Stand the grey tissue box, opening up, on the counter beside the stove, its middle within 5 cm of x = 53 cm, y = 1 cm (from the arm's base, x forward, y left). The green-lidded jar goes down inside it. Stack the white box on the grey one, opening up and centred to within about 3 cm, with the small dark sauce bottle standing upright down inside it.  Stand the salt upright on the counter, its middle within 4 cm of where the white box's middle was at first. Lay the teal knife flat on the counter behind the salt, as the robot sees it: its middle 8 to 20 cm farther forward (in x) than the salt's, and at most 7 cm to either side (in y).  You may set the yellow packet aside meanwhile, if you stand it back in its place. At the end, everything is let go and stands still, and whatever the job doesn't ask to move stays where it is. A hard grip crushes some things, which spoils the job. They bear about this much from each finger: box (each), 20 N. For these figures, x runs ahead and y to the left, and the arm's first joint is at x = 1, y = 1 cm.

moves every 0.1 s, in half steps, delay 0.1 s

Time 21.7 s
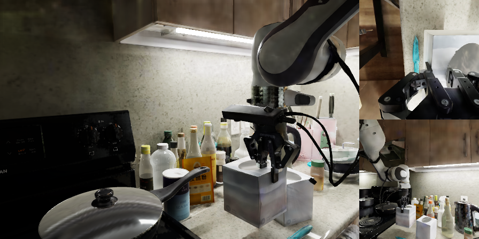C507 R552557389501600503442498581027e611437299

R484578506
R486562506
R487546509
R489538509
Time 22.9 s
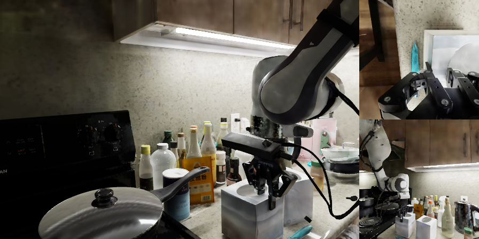C507 R551573389498600503443497582027e607438309

R496504501
hold
hold
hold
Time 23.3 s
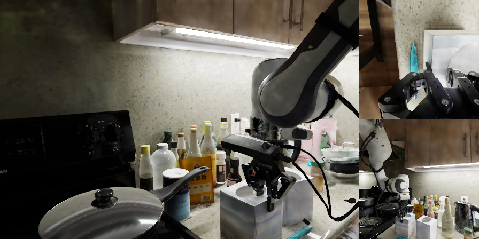C507 R550573389498600503443496582027e607439310

hold
hold
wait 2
R502500501500500500516
R502500501500500500516
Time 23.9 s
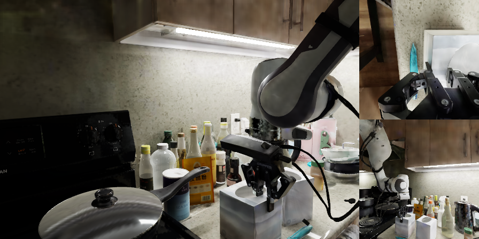C507 R550573389498600503442496582028e607439310

R502500501500500500513
hold
hold
hold
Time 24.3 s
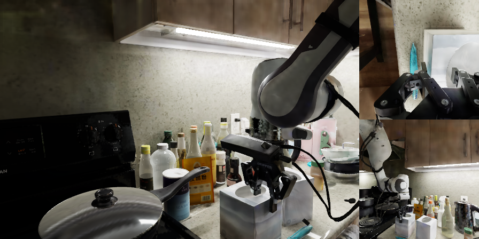C507 R550573389498600503443496582042e607438309

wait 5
R500476500
R500454500
R503434503
R508418502
R528400519
R547388533
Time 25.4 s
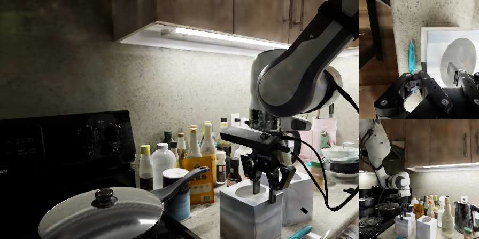C507 R551565391499600505443496582042e609438306

R578388561496492501520
R601394582495488503520
R620414600497470503518
R628432609499456502509
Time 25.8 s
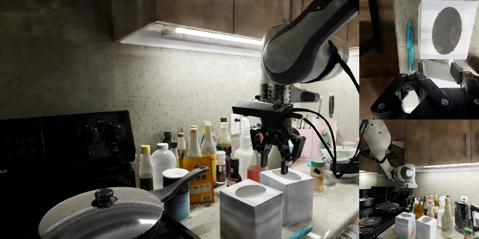C507 R564550403499600505439495579062e613437302

R631450614500440500500
R628464615501428496500
R629478622502420494500
R629488628502414492500
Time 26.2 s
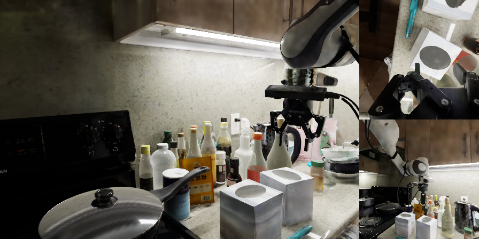C507 R583544418498600508420493560062e615437305

R630498632502412492500
R630506637503412490500
R626518638502416492500
R623530641502420492500
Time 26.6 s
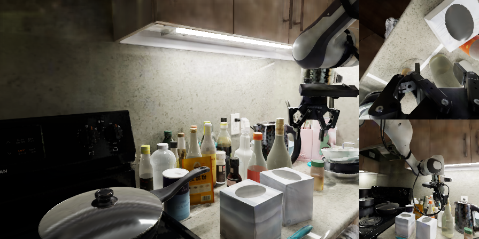C507 R605543436499599511402497522062e616439316

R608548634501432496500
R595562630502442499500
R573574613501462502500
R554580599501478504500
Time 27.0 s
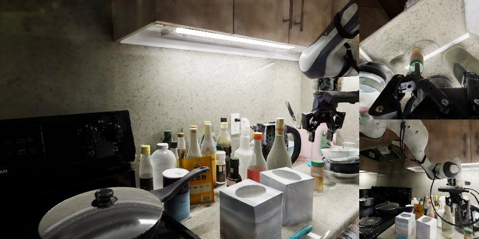C507 R623550453501599511401502490062e618445332

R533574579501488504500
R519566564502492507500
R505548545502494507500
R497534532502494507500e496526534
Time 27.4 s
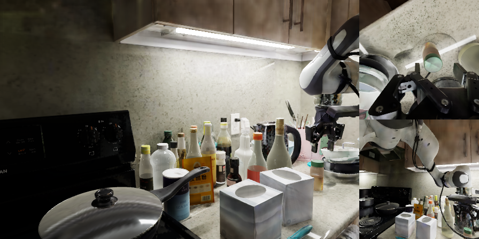C507 R631562462501599511401503484062e619452344

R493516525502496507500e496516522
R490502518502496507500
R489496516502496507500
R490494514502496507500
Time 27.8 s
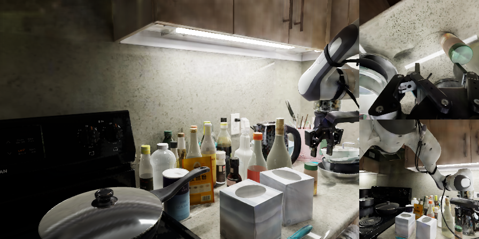C507 R631565464501599511401503483062e619455347

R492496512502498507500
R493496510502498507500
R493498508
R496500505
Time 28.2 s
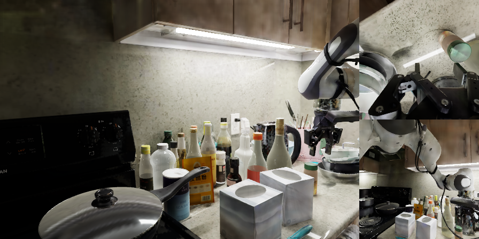C507 R630565465499599511401501483062e619455347

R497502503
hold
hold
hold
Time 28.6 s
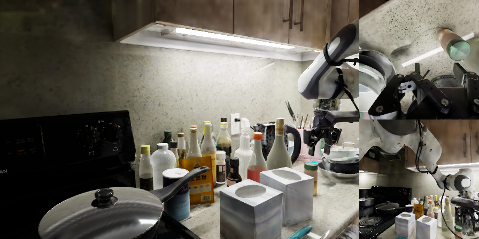C507 R630565466498599512402500482062e618455348

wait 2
R480496484
R461496470
R440496455
R428496439
R441512445
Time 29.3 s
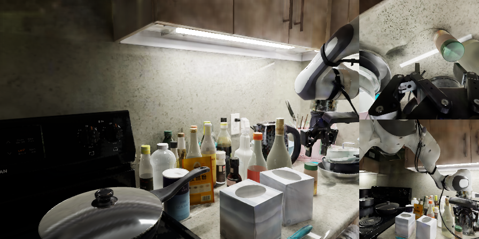C507 R625566464497599511402499481062e617455347

R461528455
R482536468
R494540477
R498532485
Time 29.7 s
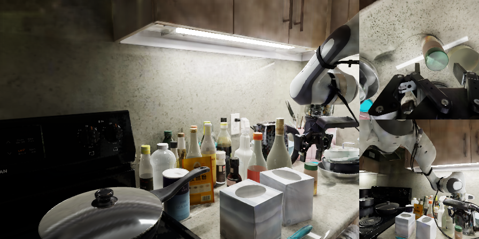C507 R619570460497599511402499480062e615454346

R497528491
R493520494
R493516494
R493510494
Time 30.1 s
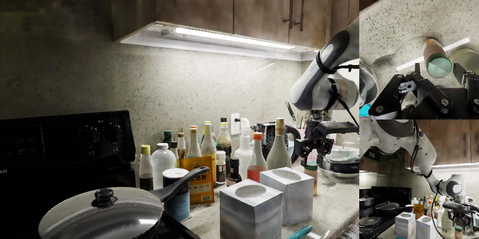C507 R620573460497599511402499480062e615454347

R493506494
R493504494
R493502494
R494502492
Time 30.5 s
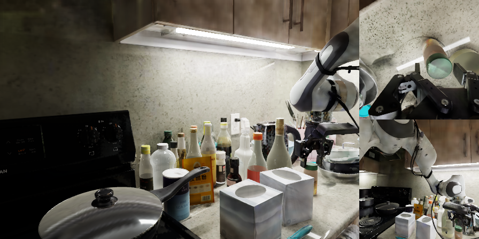C507 R619574460497599511402500481062e615455347

R498500491
R502498492
R504494493
R504492495
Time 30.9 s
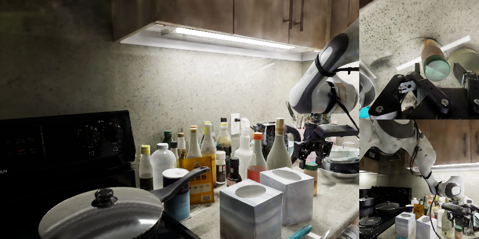C507 R618575459497599512402499482062e615455347

R504492495
R503494497
R501496496
hold
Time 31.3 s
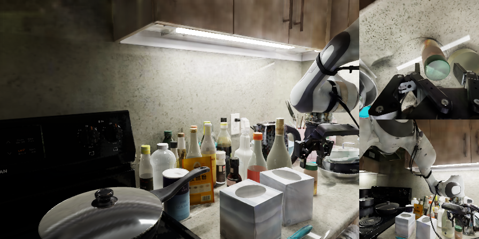C507 R619574459497599512402499483062e615454346

hold
hold
hold
hold
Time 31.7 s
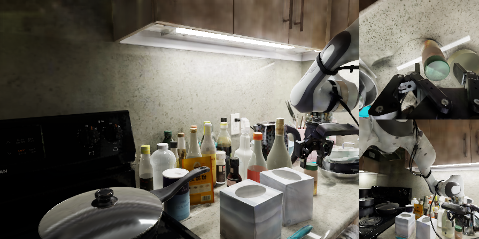C507 R619574459498599512402500482062e615454346

R502502501500500500460
R501502502500500500460
R501502502500500500460
R499502502500500500460
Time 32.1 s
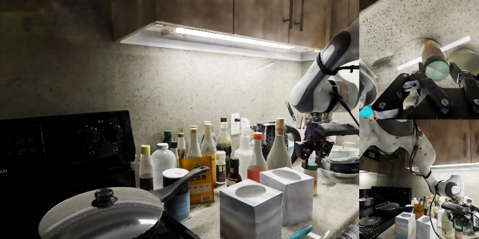C507 R619574459498599512402500482047e615454346

R499502502500500500460
R499502502500500500460
R499502502500500500460
hold
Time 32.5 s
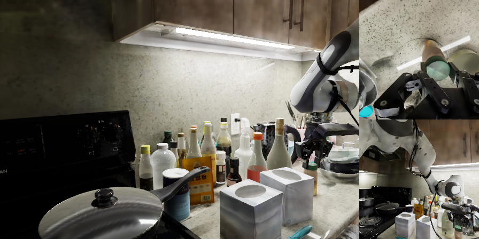C507 R619574459498599512402500482044e615454346

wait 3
R500480500
R498460499
R487420488
R476382476
R450350456498494499490
R430332435500490500490
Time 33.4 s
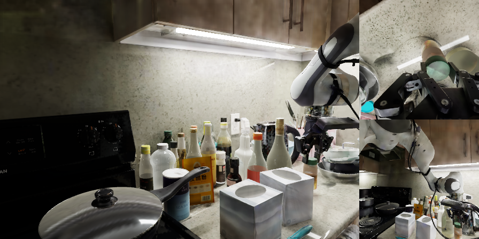C507 R617566458498599512402500482044e615451342

R407338414500484500490
R395352396500480500490
R387374381498476499490
R385390376498472499490
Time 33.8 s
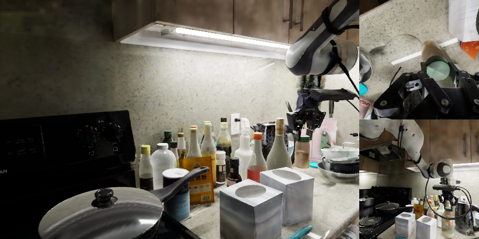C507 R601541447497599512404500472044e615442325

R379404372500470500490
R377414372500468500490
R376430371500468500490
R374440371500468500490
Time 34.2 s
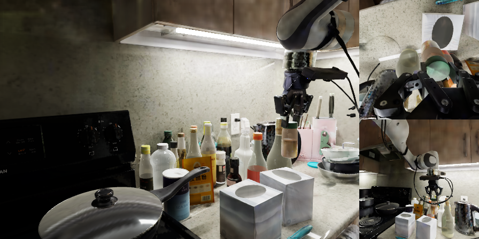C507 R584530432495599510409500459044e615438311

R372460370500472500490
R367478371502474501490
R375502379501480502490
R382520390501484502490
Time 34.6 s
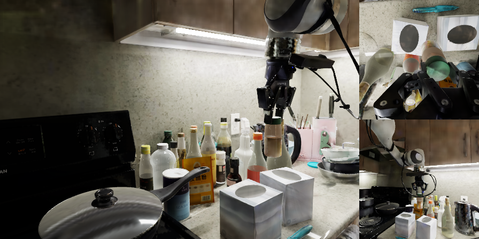C507 R563525415495599510416501446044e615437300

R403538411501490504490
R417548429501496504490
R441552453500500506490
R457552470502500507490
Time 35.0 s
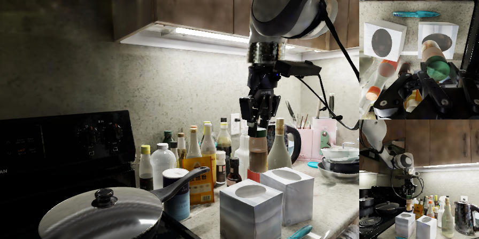C507 R549531401496599509419502441044e614437296

R472542488502500507490
R480534496500502506490
R485518502500502506490
R484506504500502506490
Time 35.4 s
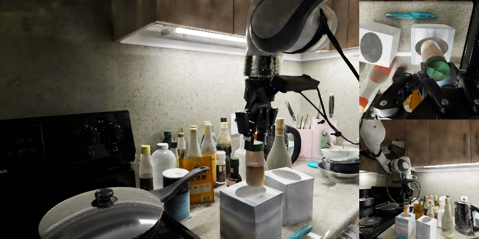C507 R546538398496599510419502441044e613437296

R484498504500500506490
R484494504500500506490
R484494504500500506490
R484494504500500506490
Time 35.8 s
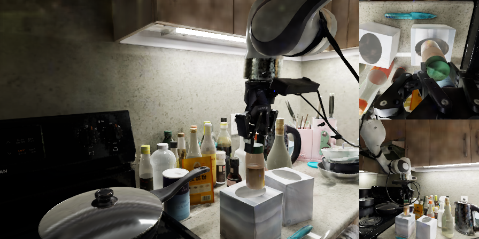C507 R546539398496599510419502441044e613437297

R485494502500500506490
R487496500
R494496500
hold
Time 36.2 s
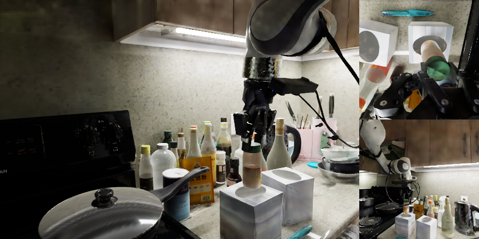C507 R544539398493599510419501442044e613437297

hold
hold
hold
hold
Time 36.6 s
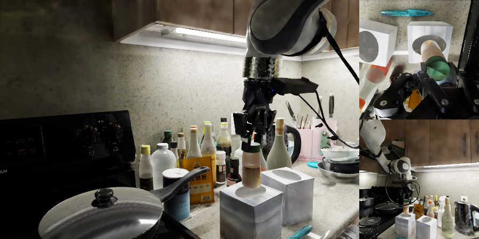C507 R544539398493599510419500442044e613437297

hold
hold
hold
R500512500
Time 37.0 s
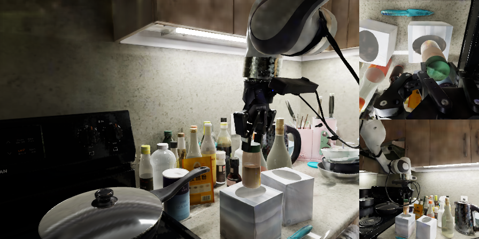C507 R544539398493599510419500441044e613437297

R500524500
R501538498
R501552498
R501574496
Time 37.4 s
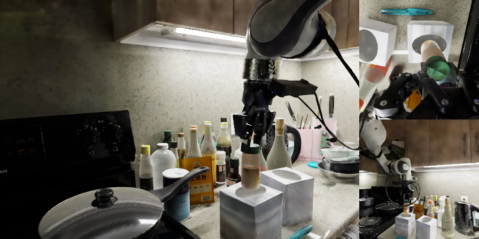C507 R544541398492599510419500441044e613437299

R503592497
R504610495
R504622495
R504614495
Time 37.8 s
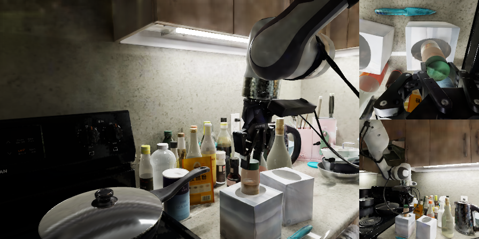C507 R544552398492599510419499441044e611437303

R504604495
R503582497
R503564497
R503546497
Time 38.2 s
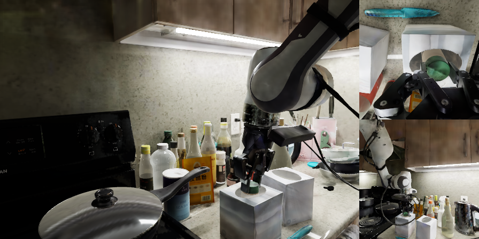C507 R544567398491599509419498441044e607439311

R503534497
R503526497
R504520495
R504516495
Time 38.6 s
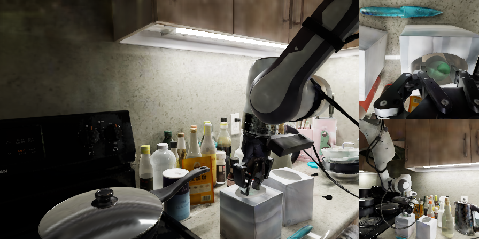C507 R544571399491599509420498440044e605440314

R504512493
R506508493
R506508493
R506508493
R506508493
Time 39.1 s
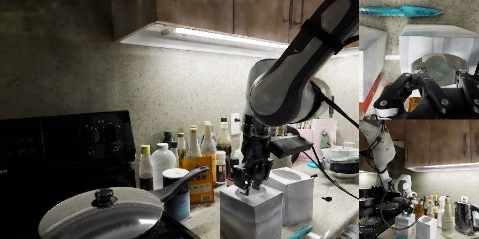C507 R544572399491599509420498440044e605440315

R504506493
R504504495
hold
R504500501
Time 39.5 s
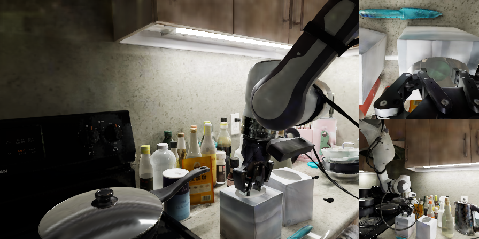C507 R544573398493599510419500441044e605440315

R503498503
hold
hold
hold
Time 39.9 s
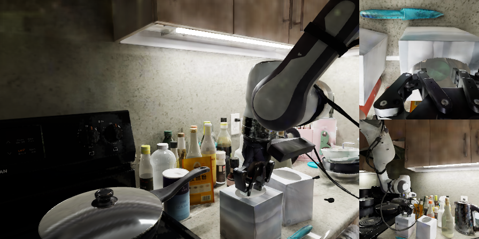C507 R544573398493599510419500441044e605440315

hold
R500498500500500500514
R500498500500500500508
R500498500500500500508
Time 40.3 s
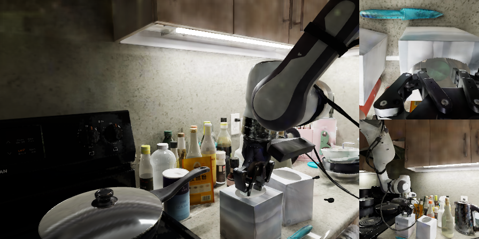C507 R544573398493599510419500441047e605440315

hold
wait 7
R503478497
R504458495
R506440493
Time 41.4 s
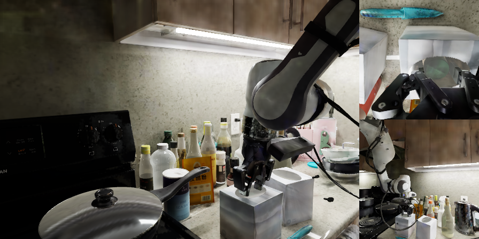C507 R544572398493599510419500441051e606440314

R509430492
R522418504
R535412515
R560416543490512497500
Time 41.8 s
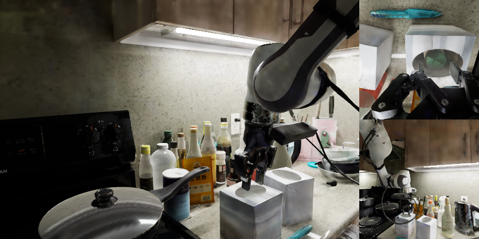C507 R547561399494599512418502442051e609438307

R579422563485526494500
R588448583480534490500
R589472593481540488500
R576510589484530491500
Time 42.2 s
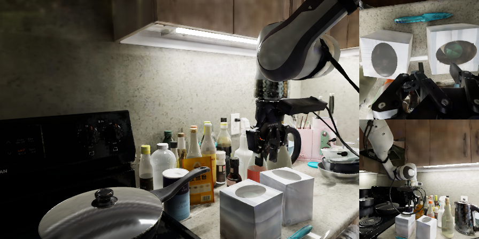C507 R559550407499600507412503453051e611437305

R561544583488520492500
R538566563491510495500
R522572546492504498500
R505562533
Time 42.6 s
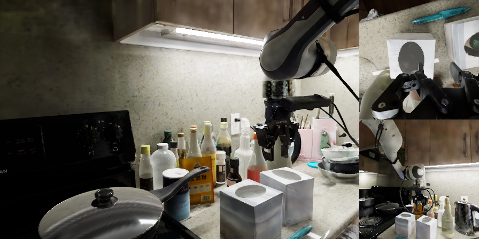C507 R570553416503600503407504462051e611439313

R497550524
R494534519
R495522517
R495514515
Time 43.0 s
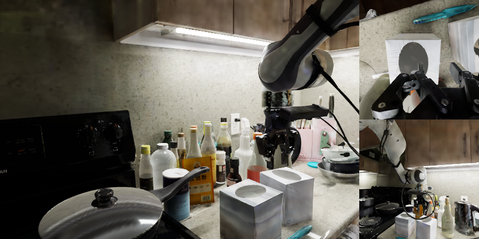C507 R570559418503600501407503463051e609440318

R495512515
R496512513
R497510510
R496506505
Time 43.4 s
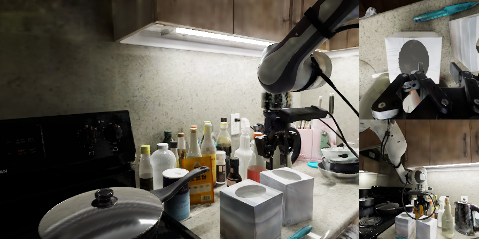C507 R570560420503600501407503463051e609441320

R498502501
hold
R499496498
R499498498
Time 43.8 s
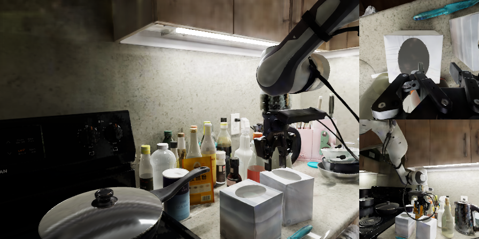C507 R570561420503600501407503463051e609441321

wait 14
R501520496
R501540496
R501554498
R499564502
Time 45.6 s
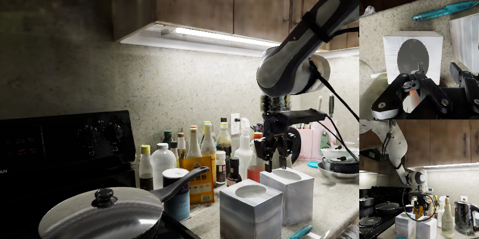C507 R570562420503600501407503462051e609441321

R499560504
R498552506
R500540508
R500532508
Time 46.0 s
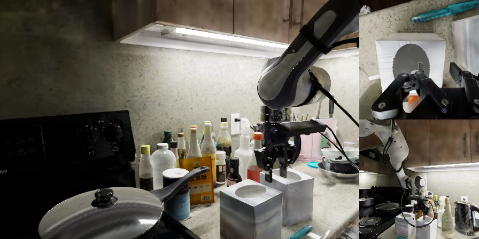C507 R570569419503600500408502462051e608442324

R500524508
R500522506
R500518506
R500514506
